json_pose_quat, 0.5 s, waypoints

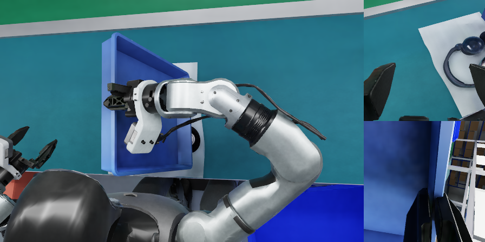R 225 50 350, -2 91 -42, -1 42 91, 3. L 154 286 227, 75 -29 -60, -33 -94 3, 82. Camera 155 -192 850, 8 20 -98, 5 -98 -20
{"right": {"position": [0.225, 0.050, 0.350], "rotation": [0.004, 0.007, -0.844, -0.537], "gripper": 0.003}, "left": {"position": [0.154, 0.286, 0.227], "rotation": [0.090, 0.882, -0.145, 0.439], "gripper": 0.082}}

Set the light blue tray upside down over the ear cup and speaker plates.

{"right": {"position": [0.223, 0.094, 0.369], "rotation": [0.008, 0.003, -0.710, -0.704], "gripper": 0.000}}
